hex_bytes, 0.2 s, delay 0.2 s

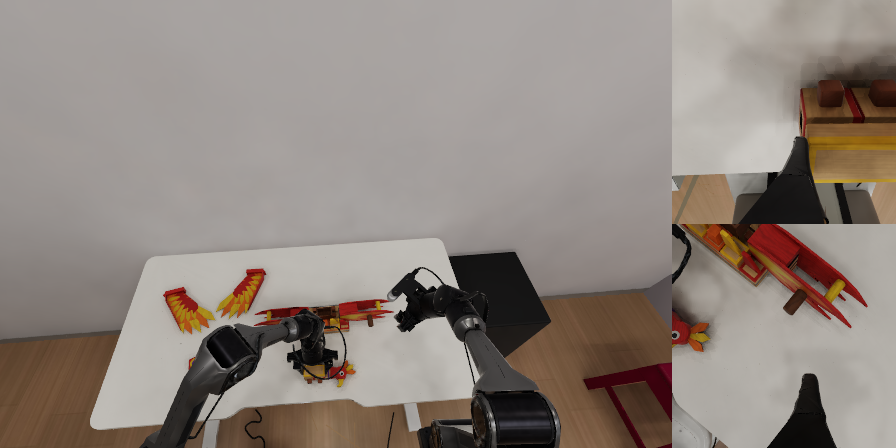R 179 825 368, -26 91 31, 70 -5 71, 57. L -78 1020 270, 1 97 -25, 100 0 3, 63. Camera 1073, -1 77 63, 100 1 0

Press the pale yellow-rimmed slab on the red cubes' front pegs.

8008008008008008006B87F084D74479A80C7F6C88
